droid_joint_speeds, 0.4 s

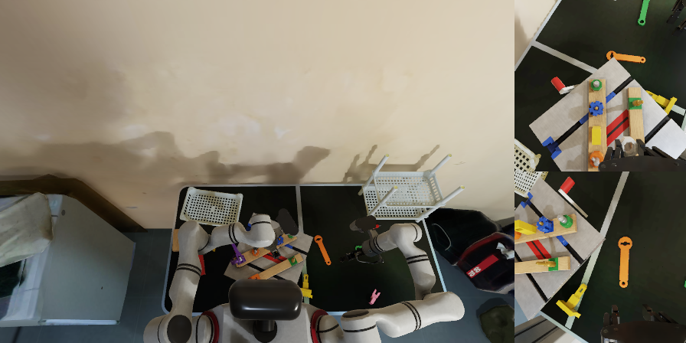R joints 16 62 -96 -84 -87 -91 -193, 265 -336 152, -1 33 -94, 38 -87 -31, 41. L joints -84 -105 112 86 111 103 -201, 282 -42 216, 7 -15 -99, -90 -44 0, 25. Camera -12 21 1329, 50 0 -87, 0 -100 0

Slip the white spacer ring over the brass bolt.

[0.00, 0.00, 0.00, 0.00, 0.00, 0.00, 0.00, 0.34, -0.46, -0.29, 0.00, -0.66, 0.08, -0.20, 0.06, 1.00]
